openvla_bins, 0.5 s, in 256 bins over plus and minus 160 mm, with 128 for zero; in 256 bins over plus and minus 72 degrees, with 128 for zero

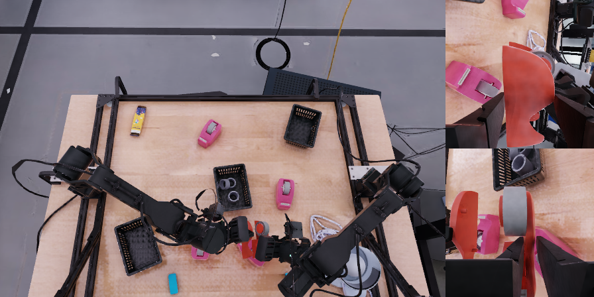R 124 264 908, -56 -9 83, 81 18 56, 9. L 59 242 878, 80 19 57, 60 -36 -72, 46. Camera 1060, 3 -40 -92

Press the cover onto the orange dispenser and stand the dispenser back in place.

128 128 128 128 128 128 0 133 130 132 129 128 128 2
